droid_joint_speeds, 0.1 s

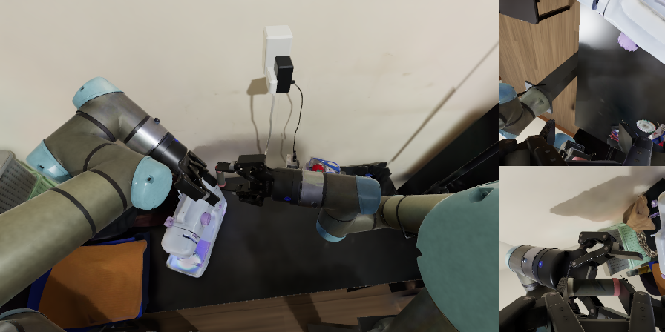R joints 95 -72 137 -235 -19 -85, 365 67 405, 24 97 -6, -25 0 -97, 57. L joints 62 -93 117 -116 -137 46, 354 91 358, -33 -64 -69, 87 8 -49, 72. Camera 99 23 852, 55 -3 -84, -6 -100 0

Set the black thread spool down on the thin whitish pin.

[0.00, 0.00, 0.00, 0.00, 0.00, 0.00, 0.80, 0.16, 0.10, -0.02, -0.08, -0.54, 0.75, 0.18]
